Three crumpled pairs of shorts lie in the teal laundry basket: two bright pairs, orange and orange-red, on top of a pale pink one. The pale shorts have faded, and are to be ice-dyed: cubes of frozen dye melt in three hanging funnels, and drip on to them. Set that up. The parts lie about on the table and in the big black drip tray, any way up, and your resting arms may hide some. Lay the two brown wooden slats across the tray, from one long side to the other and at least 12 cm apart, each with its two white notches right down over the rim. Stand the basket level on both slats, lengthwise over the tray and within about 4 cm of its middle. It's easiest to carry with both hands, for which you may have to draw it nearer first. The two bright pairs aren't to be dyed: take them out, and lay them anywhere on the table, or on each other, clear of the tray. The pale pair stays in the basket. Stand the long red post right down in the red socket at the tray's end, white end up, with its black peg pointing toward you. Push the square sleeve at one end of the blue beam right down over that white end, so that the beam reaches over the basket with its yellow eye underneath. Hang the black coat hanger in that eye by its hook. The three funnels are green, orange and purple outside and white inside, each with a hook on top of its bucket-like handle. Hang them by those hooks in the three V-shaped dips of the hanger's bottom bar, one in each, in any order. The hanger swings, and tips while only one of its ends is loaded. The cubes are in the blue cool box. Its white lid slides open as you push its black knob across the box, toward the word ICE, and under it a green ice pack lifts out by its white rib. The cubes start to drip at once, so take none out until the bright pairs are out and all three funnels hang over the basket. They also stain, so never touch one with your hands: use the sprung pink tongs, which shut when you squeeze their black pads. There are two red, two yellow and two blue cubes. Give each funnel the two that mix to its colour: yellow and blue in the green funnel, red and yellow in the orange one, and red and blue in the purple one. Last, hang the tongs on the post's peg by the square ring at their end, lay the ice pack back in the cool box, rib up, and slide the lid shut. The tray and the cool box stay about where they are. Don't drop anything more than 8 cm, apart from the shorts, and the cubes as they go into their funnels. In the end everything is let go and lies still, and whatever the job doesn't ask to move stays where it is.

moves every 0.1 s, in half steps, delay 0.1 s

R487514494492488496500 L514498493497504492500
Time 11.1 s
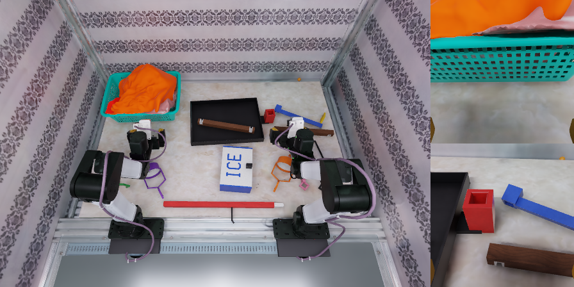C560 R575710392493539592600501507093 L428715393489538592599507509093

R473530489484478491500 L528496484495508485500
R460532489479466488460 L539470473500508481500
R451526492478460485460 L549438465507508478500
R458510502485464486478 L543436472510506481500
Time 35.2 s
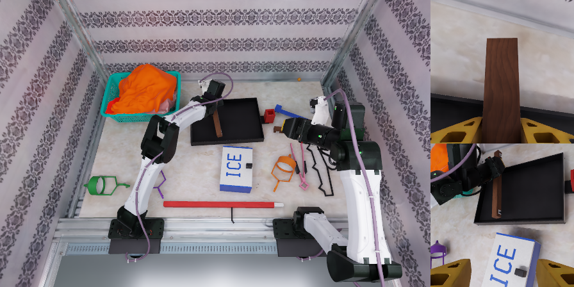C560 R559653357452557567584551518043 L496718438500566575597482515022

R506498523502506499500 L474490473486516533490
R503494514 L479498482492512524490
R502492506 L481506488495508517490
R501494502 L484512491498504511490
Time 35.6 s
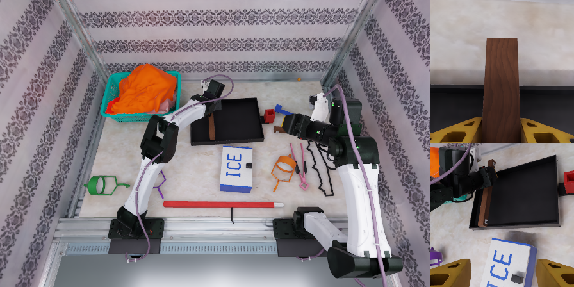C560 R559654361454557568585550515043 L493720435498571570600497506022

L484516491496500508490
L484520491498498505490
L485520495
L485526495
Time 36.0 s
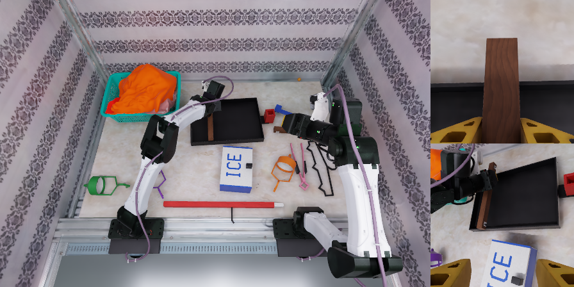C560 R559654361454557568585550515043 L493722434497572569600500504022

L489524498
L489526500
L489526500
L489524500
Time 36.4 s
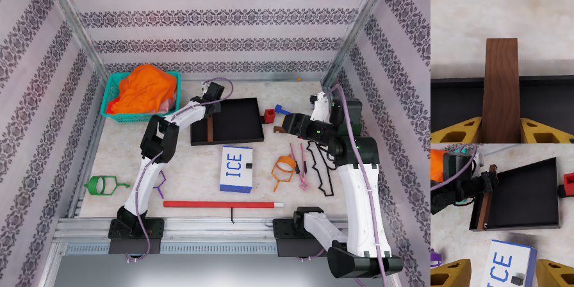C560 R559654361454557568585550515043 L493724434497572569600499504022

L489522498
L489522498
L489522498
L489520498
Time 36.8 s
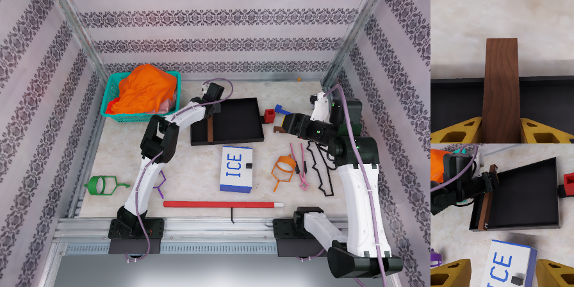C560 R559654361454557568585550515043 L493724434498572569600499504022

L489520498
L489518498
L492512501
L492506503
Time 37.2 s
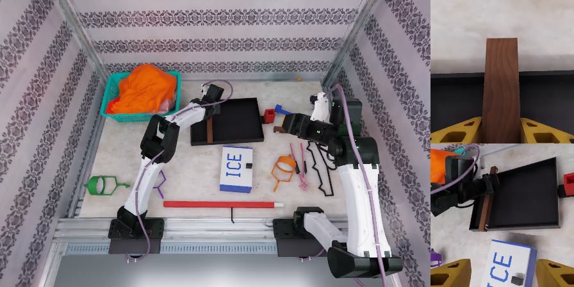C560 R559653361454557568585550515043 L492726434497573569600500504022

L494502502
L494500500
L496500499
hold
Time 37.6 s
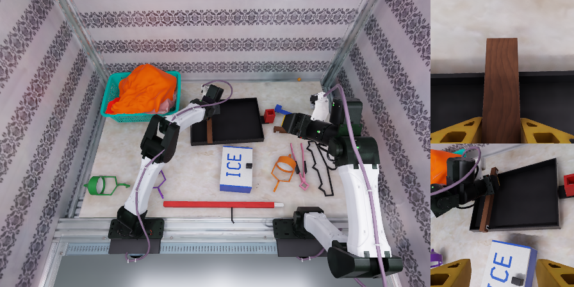C560 R559653361454557568585550515043 L492727434497572569600500505022

hold
hold
hold
hold
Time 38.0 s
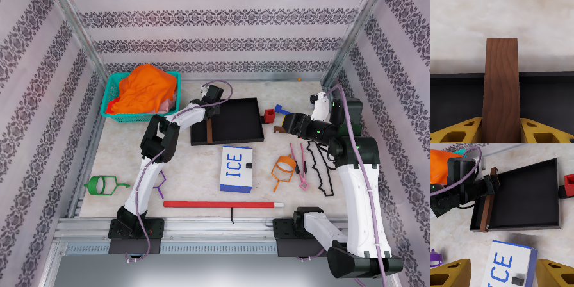C560 R559653361454557568585550516043 L491727434496572569600501506022

L499502496
L496504495500498500490
L496508495
L500504500
L501500504
L503502503
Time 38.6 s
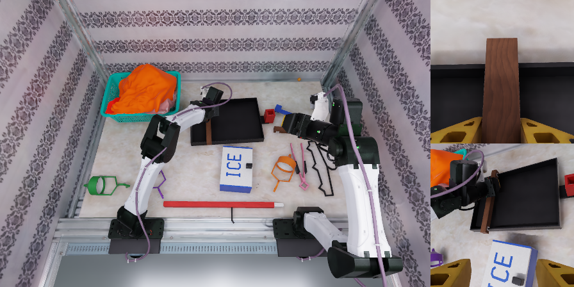C560 R559653361454557568585550516043 L490729433495573568600502506022

L503508501
L503512501
L503510501
L503508501
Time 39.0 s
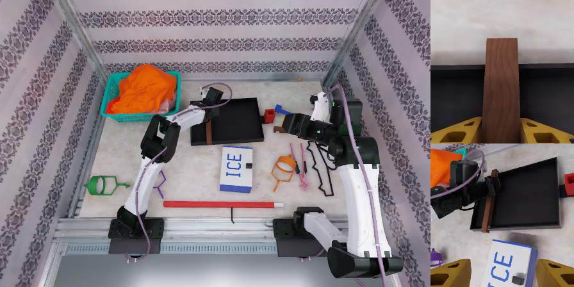C560 R559653361454557568585550516043 L490730433495572569600501506022

L502504499
hold
hold
R513508502494512500500 L500502500500500500520
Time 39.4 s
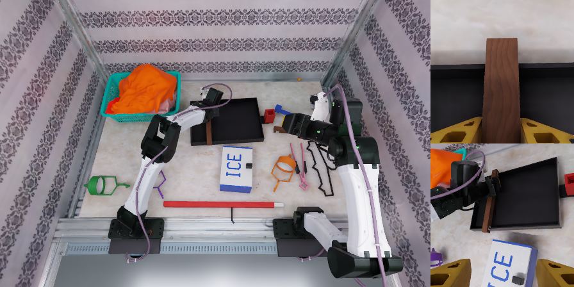C560 R559653361454557568585550516043 L491730434495572569600501506022

R526516501487524500500 L500500500500500500520
R544520504485538499509 L500500500500500500518
R558522507482548498509
R566522506484556497505 L495488485496498501500
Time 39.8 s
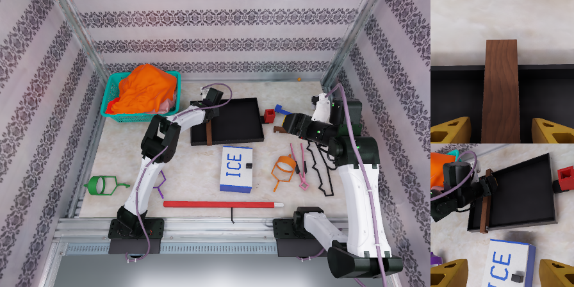C560 R562655361460561569586552504051 L491730434495572570600501506041

R569524503484558497500 L491474469493498505500
R573528502484562497500 L491454463491498505500
R573532497483562495500 L496426459493500505500
R572538500483562495500 L501394466
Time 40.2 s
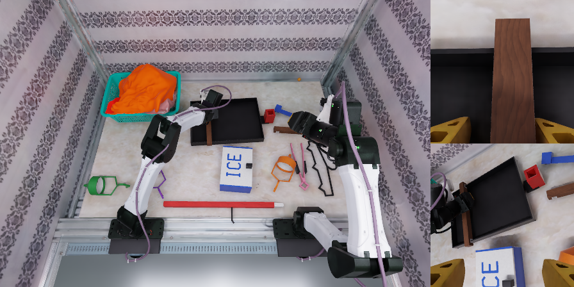C560 R570658361478566572584551479051 L488733431491575566600504508041

R571542502482562496500 L501372472
R564550513480560497500 L505368473502504499500
R561560521475560496500 L510372473
R552562528473556497500 L520366478505510496500
